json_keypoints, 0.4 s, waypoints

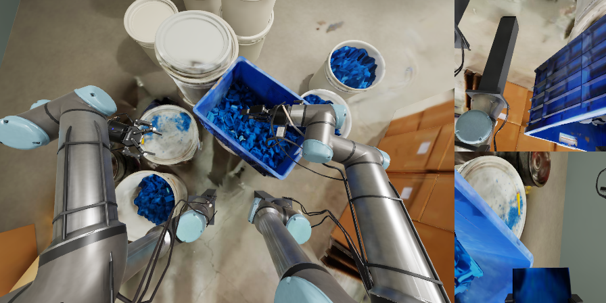R 483 2 785, 21 87 -44, -3 46 89, 44. L 342 363 793, -20 -84 -50, 98 -15 -14, 85. Camera 248 74 1308, 13 1 -99, 2 -100 -1
{"right": {"points": [457.8, -102.5, 837.6, 483.8, -12.3, 756.3, 481.8, 16.9, 813.1]}, "left": {"points": [365.9, 464.2, 852.9, 393.3, 355.5, 785.1, 290.5, 371.0, 800.1]}}

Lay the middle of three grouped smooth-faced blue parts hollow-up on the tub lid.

{"right": {"points": [434.4, -60.3, 835.6, 466.9, 40.1, 772.7, 472.3, 56.0, 823.3]}, "left": {"points": [540.1, 381.8, 865.0, 543.9, 256.1, 827.8, 446.7, 297.4, 828.1]}}
